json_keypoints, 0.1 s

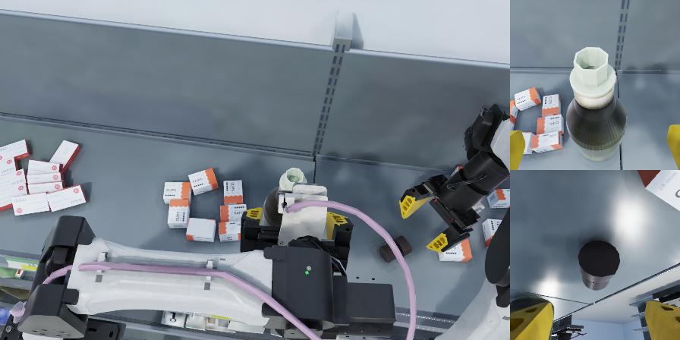R 266 -302 79, -31 37 -88, -80 -61 2, 62. L 186 -68 228, 88 8 -48, 8 -100 -2, 94. Camera -75 -48 801, 50 7 -86, 14 -99 0
{"right": {"points": [302.6, -346.2, 184.1, 298.6, -277.2, 77.7, 233.2, -327.0, 79.6]}, "left": {"points": [80.5, -77.4, 284.8, 190.2, -125.0, 226.8, 181.0, -11.0, 228.6]}}

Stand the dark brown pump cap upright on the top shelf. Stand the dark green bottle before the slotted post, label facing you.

{"right": {"points": [296.8, -340.1, 160.6, 293.9, -271.4, 54.1, 228.8, -321.4, 55.2]}, "left": {"points": [106.6, -76.0, 272.3, 217.4, -120.9, 214.2, 205.4, -7.1, 216.2]}}
